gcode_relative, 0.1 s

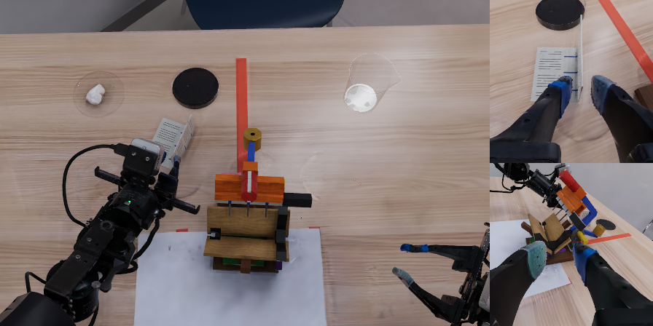R 215 -195 187, 45 89 -5, 88 -44 16, 23. L 404 112 67, 80 -34 -50, -39 -92 1, 17. Camera 125 2 814, 33 -1 -94, -3 -100 0

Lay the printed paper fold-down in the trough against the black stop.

T1 G91 G1 X0.0 Y0.0 Z0.0 A0.0 B0.0 C0.0 S22.9
T2 G91 G1 X0.0 Y0.0 Z0.0 A0.0 B0.0 C0.0 S16.5
